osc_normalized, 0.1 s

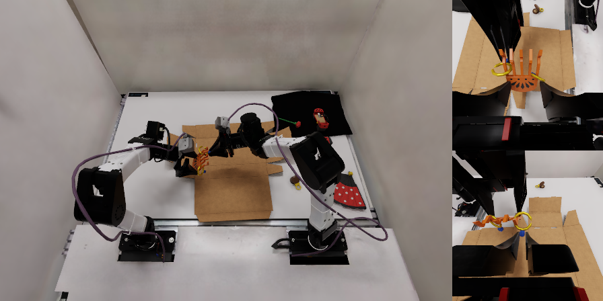R 311 78 136, -6 98 -21, 100 5 -7, 10. L 267 135 129, 9 -89 -45, -99 -10 -1, 70. Camera -209 2 946, 54 2 -84, 1 -100 -2

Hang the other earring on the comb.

[-0.001, -0.002, 0.001, 0.000, 0.000, 0.000, 1.00, 0.000, 0.000, 0.000, 0.000, 0.000, 0.000, 0.35]
